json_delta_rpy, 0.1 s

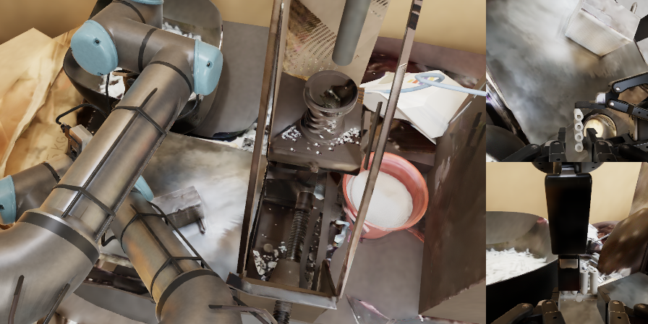R 586 262 104, 75 -52 -41, -54 -84 7, 45. L 608 264 127, -28 8 -96, -80 53 28, 27. Camera 136 -42 968, 45 9 -89, 19 -98 0

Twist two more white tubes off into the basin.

{"right": {"position": {"x": 0.2, "y": -0.1, "z": -0.3}, "grip": 0.05}, "left": {"position": {"x": -0.1, "y": -0.3, "z": 1.0}, "rotation": {"roll": 0.1, "pitch": 0.1, "yaw": 0.3}, "grip": 0.00}}
